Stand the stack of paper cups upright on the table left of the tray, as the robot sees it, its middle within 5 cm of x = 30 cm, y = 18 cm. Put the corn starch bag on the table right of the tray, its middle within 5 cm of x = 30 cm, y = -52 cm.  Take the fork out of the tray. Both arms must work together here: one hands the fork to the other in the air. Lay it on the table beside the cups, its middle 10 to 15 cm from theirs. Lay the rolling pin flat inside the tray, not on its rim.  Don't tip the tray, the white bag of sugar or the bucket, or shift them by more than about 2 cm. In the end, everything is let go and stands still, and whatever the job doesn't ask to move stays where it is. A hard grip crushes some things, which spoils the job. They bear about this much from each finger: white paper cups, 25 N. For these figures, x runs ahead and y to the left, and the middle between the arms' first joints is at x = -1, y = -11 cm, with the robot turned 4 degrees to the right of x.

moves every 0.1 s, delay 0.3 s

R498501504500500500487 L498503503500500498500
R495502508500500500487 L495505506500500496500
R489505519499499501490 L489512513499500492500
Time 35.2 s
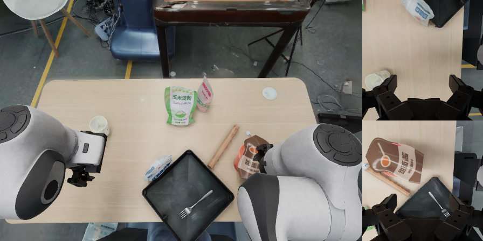C568 R562656273500600499498499400085e557570155 L438654281500600501496501400085e432570162

R484508529 L484518520499500488500
R478511538498498503500 L480525526498500484500
R474514543498498503500 L478529530498500483500
R473515546497499504500 L476530532497500483500
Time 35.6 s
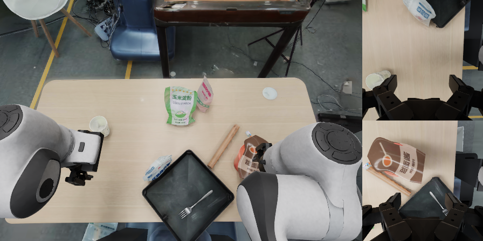C568 R561656275500600500498500400072e557569157 L436655282503600502496502400085e431570163

R473515547497499503500 L476529534497500483500
R473514547497499503500 L477528535497501483500
R473514547497499503500 L478528536497501483500
R472514547497500504500 L478529537498501483500
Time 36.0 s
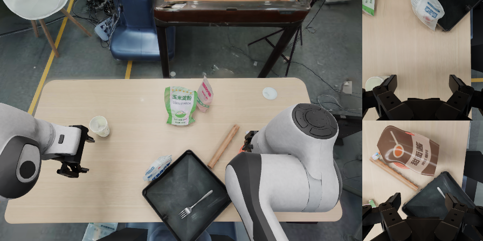C568 R555659285498600499501499400072e557565169 L429662288521598502498503400085e428566172

R473514547497500504500 L477529538498501484500
R473514547497500503500 L476530537498501484500
R473515547498499503500 L476530536497501484500
R472515547498499503500 L476529535496502483500
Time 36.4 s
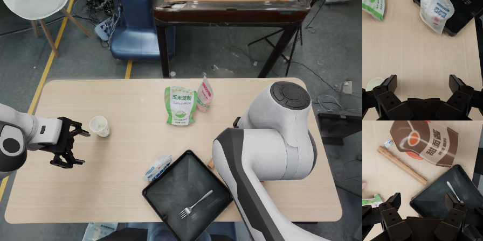C568 R548662297496600497503497400072e557562184 L422669296539592502499503400085e425563188

R472515547498499504500 L476529535496502483500
R472515547498500504500 L475530536497503484500
R473514547498500504500 L473531536497503484500
R473515547498500503500 L472532535497503483500
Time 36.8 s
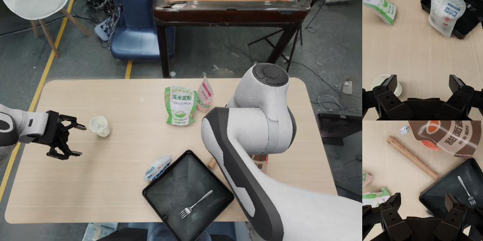C568 R541665309493600496506496400072e556562198 L415676304554584503501503400085e424563208

R472515547498500503500 L470532534497502483500
R472515547497499503500 L470532534497502482500
R472515547497499503500 L471532534498502482500
R472515546496499504500 L472532535498502482500
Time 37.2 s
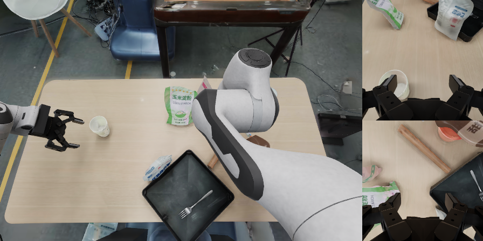C568 R534668320491599495508495400072e555565212 L408682313568574502501502400085e423569230

R472514545496500504500 L473533534498502482500
R472514544496500504500 L475534533499503482500
R473514544496500503500 L476536531499503483500
R472514544496499503500 L479538528499503484500
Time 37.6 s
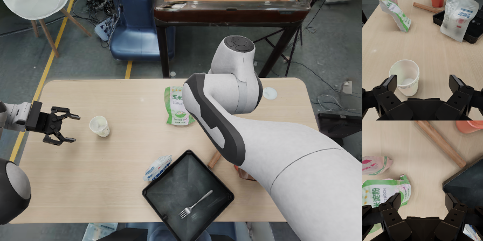C568 R527671333489599494510495401072e553569225 L400689321579561502502501400085e416581248

R472514545496499503500 L482540525500502485500
R472514545496499503500 L491542519500502489500
R473515546496499503500 L499542514500502491500
R474515545497499503500 L507539509501502494500
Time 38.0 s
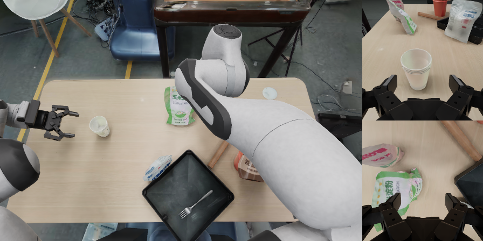C568 R520674344486599492512494401072e551576237 L393699328587549502502499400085e407597260

R476515542497500503500 L510534506501502495500
R480513534497500502500 L509526504501502497500
R482511529497500502500 L505519504
R485509525497500502500 L502513504
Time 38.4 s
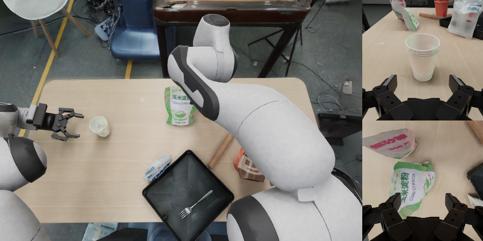C568 R512678356484598490514492401072e549586248 L393711331590543501502499400085e401609265

R486507521 L500510505
R488507518 L500509505
R489506515 L500509504
R490506512 L500509504
